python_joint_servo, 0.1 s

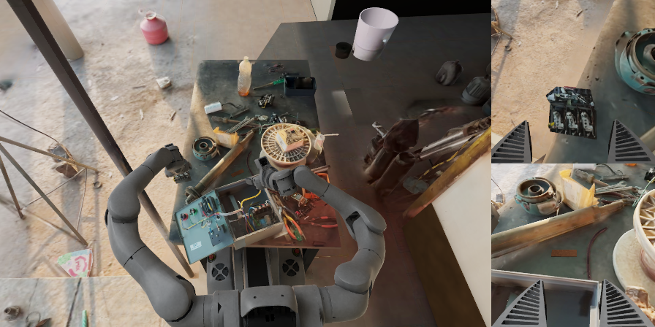R joints -31 -40 -54 -110 115 -55 -63, 603 -20 142, 56 27 -78, 42 -91 -1, 75. L joints -22 45 129 -74 -152 29 43, 687 343 94, 40 13 -91, 32 -95 1, 105. Camera -112 46 1323, 56 -2 -83, -6 -100 -2
right.servo_j([-0.537, -0.694, -0.936, -1.921, 2.005, -0.959, -1.103])
right.gripper.move(0.075)
left.servo_j([-0.377, 0.793, 2.248, -1.291, -2.646, 0.506, 0.747])
left.gripper.move(0.105)

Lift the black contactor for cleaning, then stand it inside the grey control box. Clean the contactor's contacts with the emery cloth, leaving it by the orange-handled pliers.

right.servo_j([-0.384, -0.621, -1.070, -1.796, 2.046, -0.903, -1.105])
right.gripper.move(0.076)
left.servo_j([-0.343, 0.766, 2.247, -1.243, -2.639, 0.512, 0.719])
left.gripper.move(0.106)
